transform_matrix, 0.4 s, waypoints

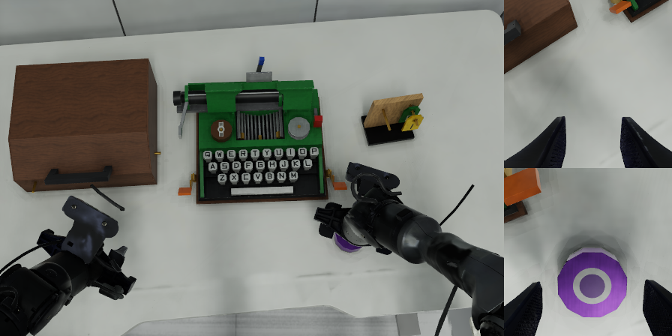R 252 -204 49, 16 -6 -99, -37 -93 0, 69. L 229 185 140, 46 -19 -86, -53 -84 -9, 36. Camera 23 -17 946, 37 -2 -93, -7 -100 0
right matrix: 0.914 -0.373 0.159 0.252 -0.368 -0.928 -0.061 -0.204 0.170 -0.003 -0.985 0.049; gripper: 0.069
left matrix: 0.712 -0.527 0.463 0.229 -0.499 -0.845 -0.193 0.185 0.493 -0.094 -0.865 0.140; gripper: 0.036

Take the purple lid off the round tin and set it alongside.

right matrix: 0.912 -0.381 0.149 0.252 -0.375 -0.924 -0.071 -0.204 0.165 0.009 -0.986 0.022; gripper: 0.070
left matrix: 0.712 -0.527 0.463 0.229 -0.500 -0.844 -0.193 0.185 0.493 -0.094 -0.865 0.140; gripper: 0.037
